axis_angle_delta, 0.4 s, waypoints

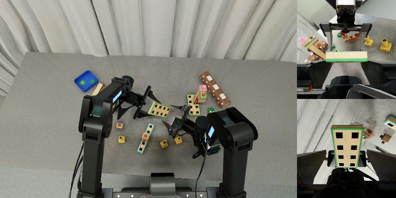R 361 -51 126, 62 75 -23, -74 45 -50, 83. L 384 6 141, -24 -87 -44, -74 45 -50, 63. Camera 55 30 936, 43 1 -90, -1 -100 -2

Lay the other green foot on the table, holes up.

right position: 1.6 2.2 -1.0; rotation: -0.02 0.77 0.64 0.8; gripper: 8.4
left position: 0.0 -0.1 0.1; rotation: -0.98 0.15 0.08 0.3; gripper: 2.3
